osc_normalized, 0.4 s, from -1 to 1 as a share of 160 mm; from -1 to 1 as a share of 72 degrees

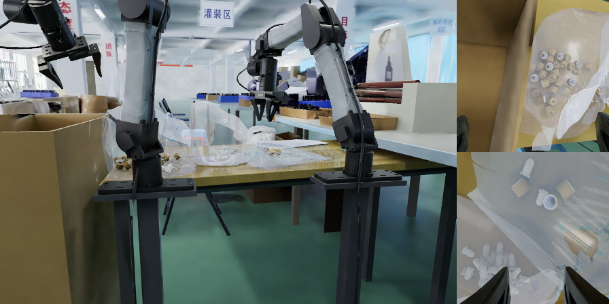R 372 -116 132, 0 6 -100, -80 -60 -4, 42. L 201 430 256, 56 -17 -81, 16 -94 30, 97. Camera -692 178 220, 97 -15 -19, -15 -99 0

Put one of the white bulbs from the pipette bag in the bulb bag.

[0.225, -0.144, -0.329, -0.020, 0.017, -0.218, 0.13, 0.000, 0.000, 0.000, 0.000, 0.000, 0.000, -1.00]
